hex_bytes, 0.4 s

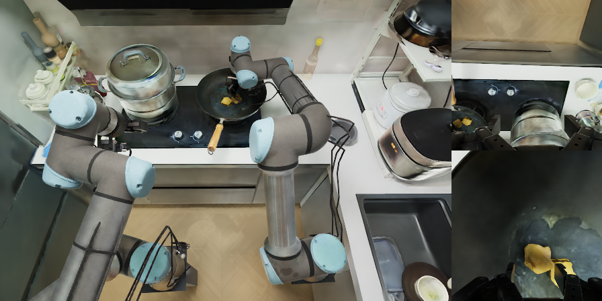R 55 941 877, -1 99 14, -67 10 -74, 58. L -313 655 452, -4 89 46, -100 -2 -5, 88. Camera 1067, 0 87 50, 100 0 0

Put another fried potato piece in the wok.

AF282E5AA7D582D80133C800800800800800800000
